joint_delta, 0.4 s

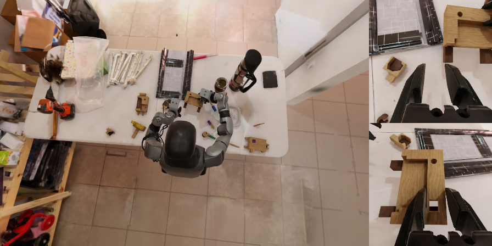R joints -66 -32 27 44 8 3 66, 384 -57 103, 24 74 -63, 97 -19 14, 28. L joints -36 25 -9 -28 -99 72 77, 295 71 108, 68 -20 -71, -22 -97 7, 29. Camera -8 -13 1044, 21 3 -98, 12 -99 -1

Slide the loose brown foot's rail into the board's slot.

R562505540393519562543485 L500500500500500500500501
